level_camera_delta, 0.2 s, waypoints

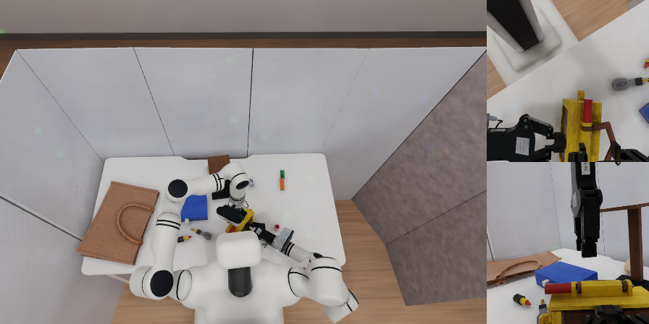R 45 1278 383, -81 23 54, 57 10 81, 16. L -8 1202 404, -1 100 -8, -88 3 48, 37. Camera 1395, 2 87 49, 100 -2 0

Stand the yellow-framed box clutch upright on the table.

R496496496509497505484 L511501495499502504499
